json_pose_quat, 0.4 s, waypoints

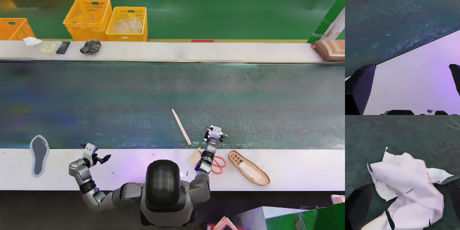R 423 -314 -14, 77 -31 -56, -38 -92 -1, 80. L 228 342 135, 69 -41 -59, -47 -88 7, 81. Camera -145 -22 1052, 56 -1 -83, 0 -100 1
{"right": {"position": [0.423, -0.314, -0.014], "rotation": [0.085, 0.865, -0.174, 0.462], "gripper": 0.080}, "left": {"position": [0.228, 0.342, 0.135], "rotation": [0.140, 0.870, -0.200, 0.428], "gripper": 0.081}}

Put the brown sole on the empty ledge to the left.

{"right": {"position": [0.430, -0.309, -0.007], "rotation": [0.085, 0.864, -0.165, 0.468], "gripper": 0.081}}
